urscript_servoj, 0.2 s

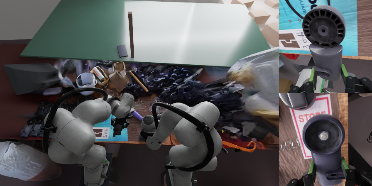R joints -6 4 51 -168 -17 170 153, 213 -61 31, 0 0 -100, -100 0 0, 57. L joints -4 -8 -30 -155 0 122 -32, 241 169 114, -34 29 -89, -4 -95 -30, 56. Camera -175 -25 1260, 55 3 -83, 4 -100 -1
servoj([-0.1078, 0.0638, 0.8866, -2.9332, -0.3041, 2.9670, 2.6680]) # right
rq_move(89) # right
servoj([-0.0711, -0.1375, -0.5160, -2.7018, -0.0057, 2.1214, -0.5560]) # left
rq_move(93) # left

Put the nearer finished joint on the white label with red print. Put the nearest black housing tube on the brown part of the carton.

servoj([-0.1290, -0.0175, 1.0061, -2.9426, 0.0382, 2.9314, 2.4317]) # right
rq_move(21) # right
servoj([-0.0703, -0.1375, -0.5166, -2.7017, -0.0057, 2.1214, -0.5560]) # left
rq_move(211) # left
